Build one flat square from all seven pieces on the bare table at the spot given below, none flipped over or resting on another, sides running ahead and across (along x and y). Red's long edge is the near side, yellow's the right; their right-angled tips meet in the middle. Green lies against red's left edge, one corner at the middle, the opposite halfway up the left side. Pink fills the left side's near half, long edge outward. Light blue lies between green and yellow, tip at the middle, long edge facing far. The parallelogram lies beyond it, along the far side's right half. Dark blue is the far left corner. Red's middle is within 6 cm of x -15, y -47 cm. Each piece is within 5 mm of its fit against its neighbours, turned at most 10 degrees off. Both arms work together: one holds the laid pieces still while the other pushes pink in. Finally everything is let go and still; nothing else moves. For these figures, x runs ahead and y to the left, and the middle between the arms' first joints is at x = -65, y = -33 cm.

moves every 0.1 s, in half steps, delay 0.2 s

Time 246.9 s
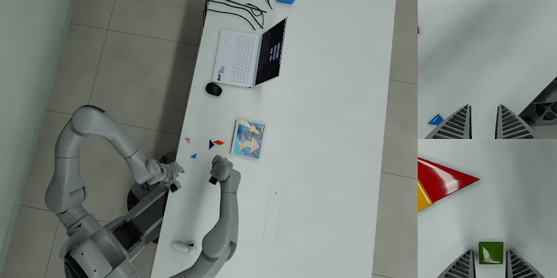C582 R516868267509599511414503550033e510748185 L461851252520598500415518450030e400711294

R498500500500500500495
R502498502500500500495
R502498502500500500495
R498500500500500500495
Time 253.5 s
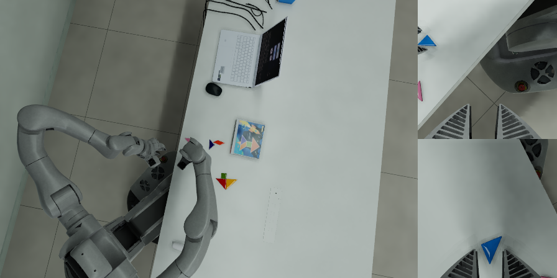C582 R479867277502600498423503564028e495755201 L437851281521598501416518449030e356714297

hold
R500504500
R500508500
R500510500
R502508500
R502506500
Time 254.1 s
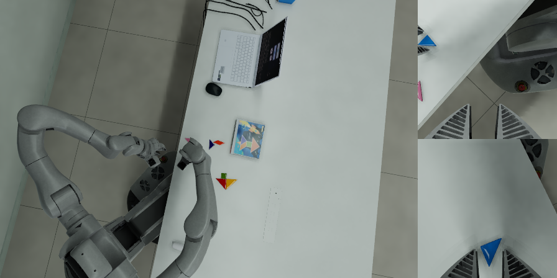C582 R478868277502600498423502563028e495755201 L437851281521598501416518449030e356714297

R504504500
R504504498
R502504496
R502502498
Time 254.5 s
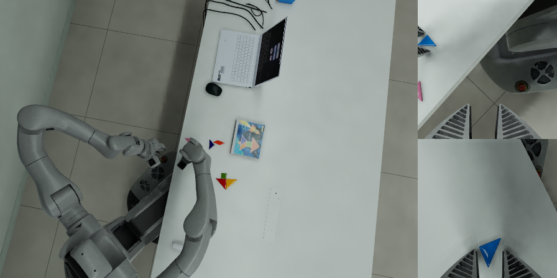C582 R478869278502600499423502564028e494756202 L437851281521598501416518449030e356714297

hold
hold
hold
hold
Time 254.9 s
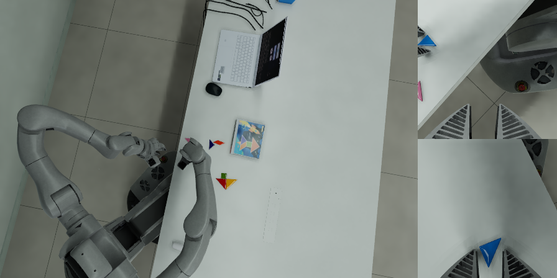C582 R478869278502600499423502564028e494756202 L437851281521598501416518449030e356714297

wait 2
R500500498498500500495
R500500498498500500495
R498500498500500500495
R498500500500500502495
R502498504500502500495
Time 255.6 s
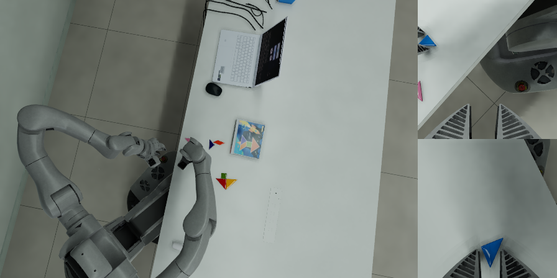C582 R478869277502600498423503563022e494757202 L437851281521598501416518449030e356714297

R498500502500500500495
R496500500500500500495
R500500500500500500495
R500500500500500500495
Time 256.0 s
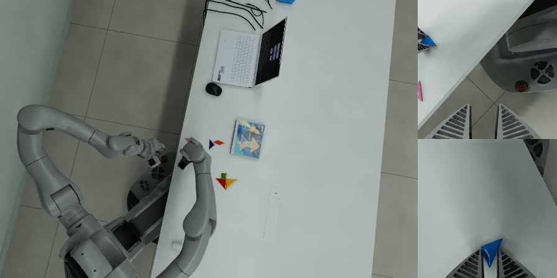C582 R478869277502600498423503564016e494757202 L437851281521598501416518449030e356714297

R500500500500500500495
R500482500500500500507
R500464500
R522462494502516500500
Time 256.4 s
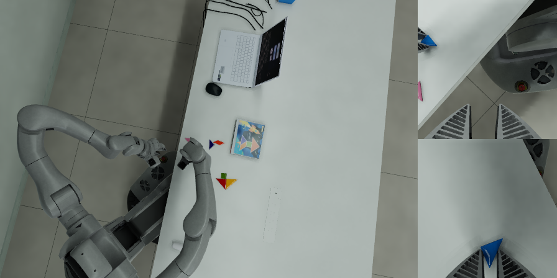C582 R478869277502600497423503563015e495755201 L437851281521598501416518449030e356714297

R541470487502530500500
R574478471500550500500
R593482458500564498500
R612486447500576498500
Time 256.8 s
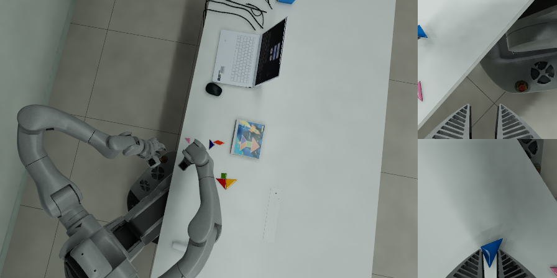C582 R484863274500600497436502577015e501750195 L437851281521598501416518449030e356714297

R616486444500580498500
R622494440500582498500
R620498440500582498500
R612502445500578498500
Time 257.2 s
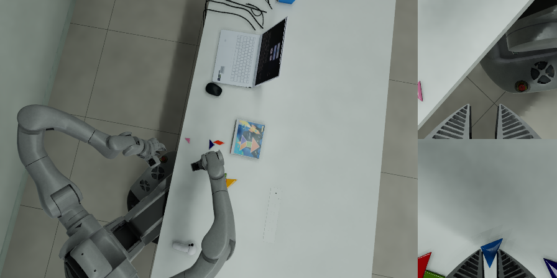C582 R503862264499600497479503598015e510746185 L437851281521598501416518449030e356714297

R604506449500572498500
R581510459500556500500
R562514466500544500500
R535522480500526500500
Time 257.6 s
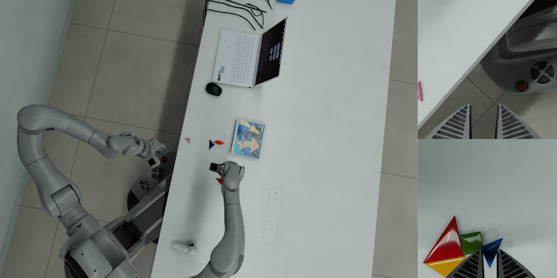C582 R525862253498600497534503594015e515747174 L437851281521598501416518449030e356714297

R519530491500512500500
R504522498
R500508500
hold
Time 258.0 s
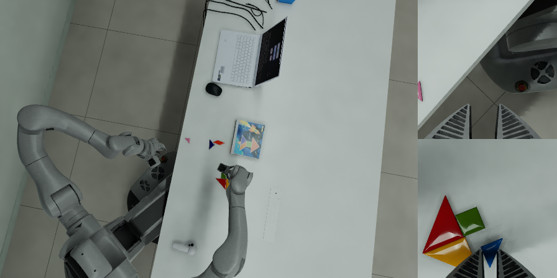C582 R530867250498600497545503589015e516749172 L437851281521598501416518449030e356714297

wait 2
R502504502
R502508504
R500508502
R498508502
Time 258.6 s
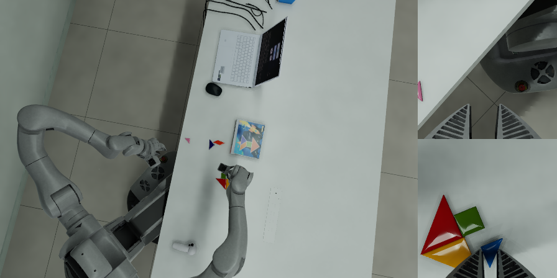C582 R531867250498600497545503589015e516750173 L437851281521598501416518449030e356714297

R500504502
R500504502
R500502502500500500514
R498502500500500500507
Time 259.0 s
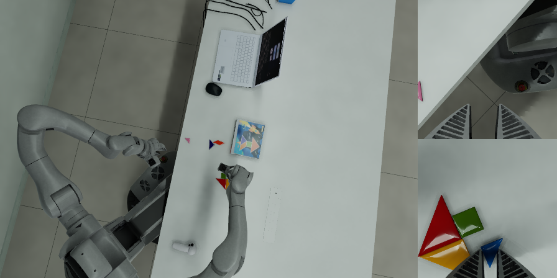C582 R531868250498600497545503589015e516751173 L437851281521598501416518449030e356714297

hold
hold
hold
hold
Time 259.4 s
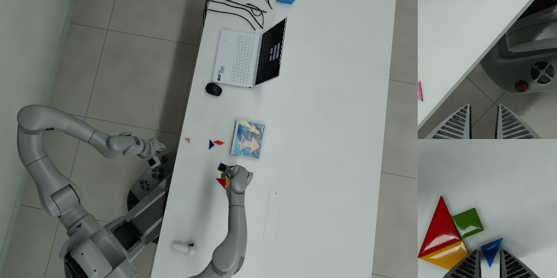C582 R530869251498600497545503589022e516751173 L437851281521598501416518449030e356714297

hold
R500492500
R500486500
R507484511500520500500
R513486519500540500500
R514494529500554500495
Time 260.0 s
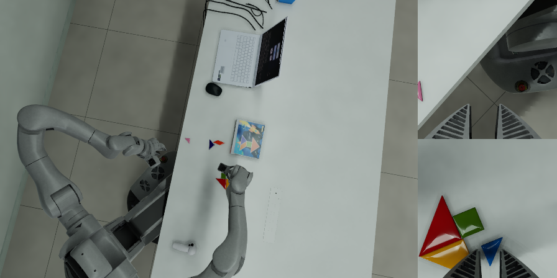C582 R531867251498600498548503588022e516751174 L437851281521598501416518449030e356714297

R514504529500558500495
R509512519500534498494
R500514506500510500500
R494508504
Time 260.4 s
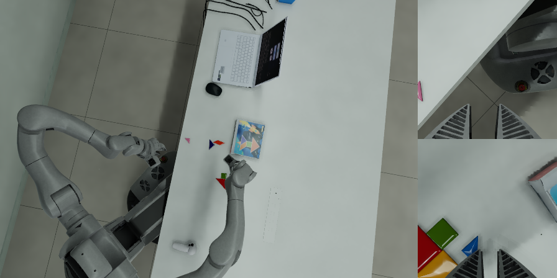C582 R534867255498600498574503567016e513754179 L437851281521598501416518449030e356714297

R496504506
R496502506
R496502506
R495502508
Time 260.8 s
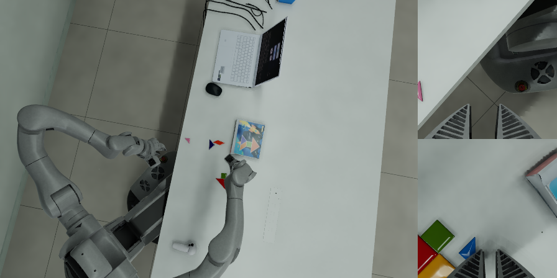C582 R535869255498600498576503565013e512756180 L437851281521598501416518449030e356714297

R495500508
R495498508
R495498508
R495498508
